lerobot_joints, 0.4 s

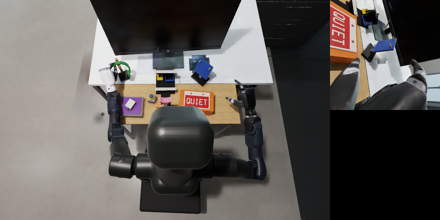R joints 4 -44 -15 -22 -14 -9 -3, 392 -327 247, 73 58 -38, 57 -20 79, 93, tips 18 66 175, 19 174 184, 0 92 117, -19 97 119, -36 103 117. L joints -33 24 4 36 58 -12 50, 591 338 201, 96 -27 -4, 12 32 94, 7, tips -2 102 160, -1 132 172, 10 97 113, 24 100 112, 41 104 109. Camera -16 19 1138, 31 1 -95, 0 -100 -1
{"right_j1.pos": 3.6, "right_j2.pos": -44.0, "right_j3.pos": -14.7, "right_j4.pos": -21.5, "right_j5.pos": -13.6, "right_j6.pos": -8.8, "right_j7.pos": -3.5, "right_grip.pos": 95, "right_thumb_x.pos": 18.5, "right_thumb_y.pos": 66.0, "right_thumb_z.pos": 174.5, "right_index_x.pos": 19.2, "right_index_y.pos": 173.8, "right_index_z.pos": 183.9, "right_middle_x.pos": 0.0, "right_middle_y.pos": 92.2, "right_middle_z.pos": 116.8, "right_ring_x.pos": -18.6, "right_ring_y.pos": 97.0, "right_ring_z.pos": 119.4, "right_little_x.pos": -35.9, "right_little_y.pos": 102.9, "right_little_z.pos": 116.5, "left_j1.pos": -32.7, "left_j2.pos": 24.0, "left_j3.pos": 3.9, "left_j4.pos": 36.4, "left_j5.pos": 58.1, "left_j6.pos": -12.0, "left_j7.pos": 49.8, "left_grip.pos": 7, "left_thumb_x.pos": -1.5, "left_thumb_y.pos": 102.1, "left_thumb_z.pos": 160.2, "left_index_x.pos": -1.5, "left_index_y.pos": 132.1, "left_index_z.pos": 172.1, "left_middle_x.pos": 9.7, "left_middle_y.pos": 96.9, "left_middle_z.pos": 112.6, "left_ring_x.pos": 24.4, "left_ring_y.pos": 100.0, "left_ring_z.pos": 112.0, "left_little_x.pos": 41.2, "left_little_y.pos": 103.7, "left_little_z.pos": 108.5}

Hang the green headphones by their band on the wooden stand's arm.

{"right_j1.pos": 3.6, "right_j2.pos": -44.0, "right_j3.pos": -14.7, "right_j4.pos": -21.5, "right_j5.pos": -13.6, "right_j6.pos": -8.8, "right_j7.pos": -3.5, "right_grip.pos": 93, "right_thumb_x.pos": 18.5, "right_thumb_y.pos": 65.6, "right_thumb_z.pos": 174.5, "right_index_x.pos": 19.3, "right_index_y.pos": 174.6, "right_index_z.pos": 183.6, "right_middle_x.pos": 0.0, "right_middle_y.pos": 92.2, "right_middle_z.pos": 116.8, "right_ring_x.pos": -18.5, "right_ring_y.pos": 97.0, "right_ring_z.pos": 119.4, "right_little_x.pos": -35.9, "right_little_y.pos": 102.9, "right_little_z.pos": 116.5, "left_j1.pos": -36.4, "left_j2.pos": 24.7, "left_j3.pos": 2.4, "left_j4.pos": 45.9, "left_j5.pos": 57.9, "left_j6.pos": -14.7, "left_j7.pos": 54.9, "left_grip.pos": 0, "left_thumb_x.pos": -1.5, "left_thumb_y.pos": 102.0, "left_thumb_z.pos": 160.2, "left_index_x.pos": -1.5, "left_index_y.pos": 132.0, "left_index_z.pos": 172.0, "left_middle_x.pos": 9.7, "left_middle_y.pos": 96.9, "left_middle_z.pos": 112.6, "left_ring_x.pos": 24.4, "left_ring_y.pos": 100.0, "left_ring_z.pos": 112.0, "left_little_x.pos": 41.2, "left_little_y.pos": 103.7, "left_little_z.pos": 108.5}
